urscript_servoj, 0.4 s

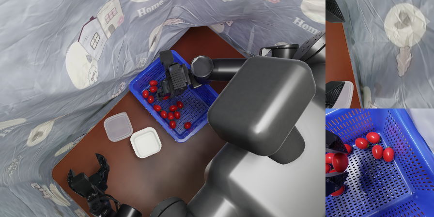R joints -11 -21 42 -87 -104 19 -66, 330 -71 92, 9 13 -99, -52 -84 -16, 35. L joints 25 7 21 -102 -2 15 -33, 372 342 174, 79 -20 -58, -24 -97 1, 103. Camera 122 172 1273, 15 -16 -98, -73 -68 0
servoj([-0.1988, -0.3684, 0.7343, -1.5184, -1.8159, 0.3394, -1.1560]) # right
rq_move(168) # right
servoj([0.4320, 0.1163, 0.3643, -1.7864, -0.0390, 0.2671, -0.5828]) # left
rq_move(0) # left

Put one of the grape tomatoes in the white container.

servoj([-0.2281, -0.4794, 0.7768, -1.7541, -1.8801, 0.5444, -1.2244]) # right
rq_move(208) # right
